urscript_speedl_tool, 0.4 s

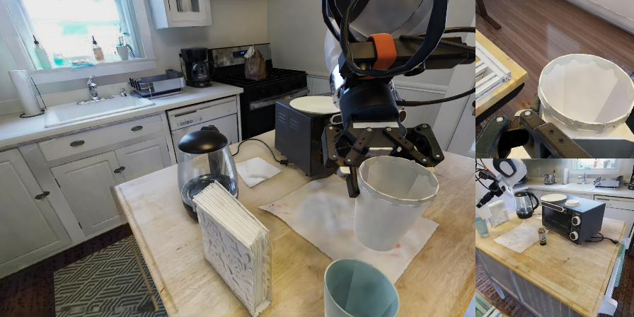R 183 193 236, -9 53 -84, -99 1 12, 79. Camera 422, -3 48 88, 100 6 0

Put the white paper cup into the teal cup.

speedl(in_tool([0.033, 0.049, 0.084, -0.53, 0.00, 0.33]), a=5)
rq_move(27)
